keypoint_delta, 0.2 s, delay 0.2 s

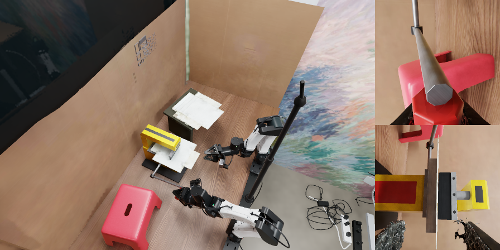R 110 1187 696, -98 0 -21, 0 -100 -2, 53. L -56 1179 457, -80 44 41, 40 90 -19, 29. Camera 1367, 0 79 61, 100 0 0

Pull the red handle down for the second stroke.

R503501498495505528495496530 L511531497494489503500496500
